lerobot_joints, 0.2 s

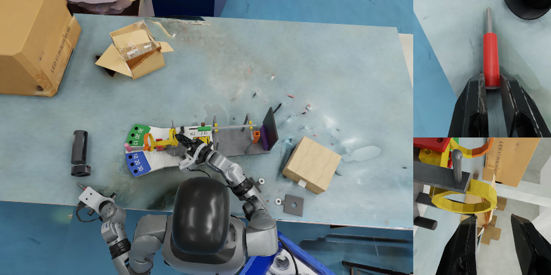R joints -38 -7 29 -4 -71 -18 29, 313 114 135, 52 83 -20, -4 25 97, 30. L joints 28 16 46 -34 -61 43 41, 109 406 12, 40 69 -60, 87 -50 1, 13. Camera -30 9 983, 38 1 -92, 8 -100 2
{"right_j1.pos": -37.7, "right_j2.pos": -6.7, "right_j3.pos": 29.3, "right_j4.pos": -3.8, "right_j5.pos": -71.5, "right_j6.pos": -18.3, "right_j7.pos": 28.5, "right_grip.pos": 37, "left_j1.pos": 28.1, "left_j2.pos": 15.8, "left_j3.pos": 45.8, "left_j4.pos": -34.1, "left_j5.pos": -60.8, "left_j6.pos": 42.8, "left_j7.pos": 41.4, "left_grip.pos": 17}

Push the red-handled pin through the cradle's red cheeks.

{"right_j1.pos": -37.7, "right_j2.pos": -6.7, "right_j3.pos": 29.3, "right_j4.pos": -3.8, "right_j5.pos": -71.5, "right_j6.pos": -18.3, "right_j7.pos": 28.5, "right_grip.pos": 38, "left_j1.pos": 27.9, "left_j2.pos": 16.3, "left_j3.pos": 46.1, "left_j4.pos": -33.6, "left_j5.pos": -61.0, "left_j6.pos": 42.9, "left_j7.pos": 41.3, "left_grip.pos": 0}
